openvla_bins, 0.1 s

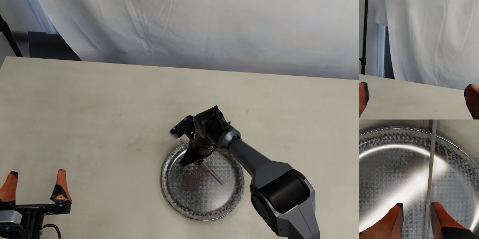R 58 116 915, -6 50 86, 72 -57 38, 30. L -314 126 657, -1 -90 43, 100 -4 -7, 100. Camera 911, 3 -50 -87

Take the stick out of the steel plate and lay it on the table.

128 133 134 126 129 128 71 128 128 128 128 128 128 255
